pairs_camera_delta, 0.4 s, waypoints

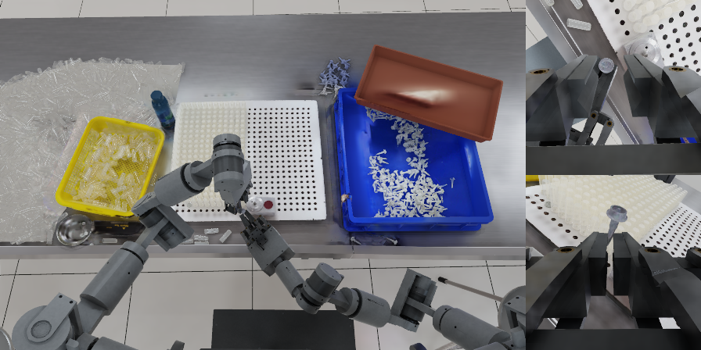R -47 125 1189, -44 -48 76, 75 -66 1, 4. L -63 81 1142, 3 42 91, 47 -81 36, 22. Camera 1271, -2 -42 -91

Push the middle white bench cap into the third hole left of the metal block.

R: position x=-5 y=-7 z=+1 rotation rx=-0.4 ry=+0.1 rz=-0.5 grip=-4 | L: position x=+2 y=+3 z=+8 rotation rx=-0.2 ry=-0.1 rz=-0.1 grip=+2
